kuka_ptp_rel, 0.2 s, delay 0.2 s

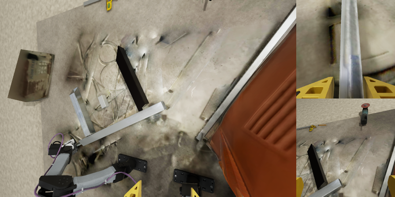R joints 16 68 111 -70 7 15, 267 -126 468, 89 12 -44, 4 -98 -18, 93. L joints 81 119 66 5 -28 -27, 0 677 32, -37 66 -65, 88 48 0, 27. Camera 457 -170 696, -6 36 -93, 5 -93 -36

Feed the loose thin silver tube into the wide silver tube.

L: PTP_REL {A1 -0.05, A2 0.03, A3 0.07, A4 0.07, A5 -0.24, A6 -0.06}
L: GRIP(0.0)
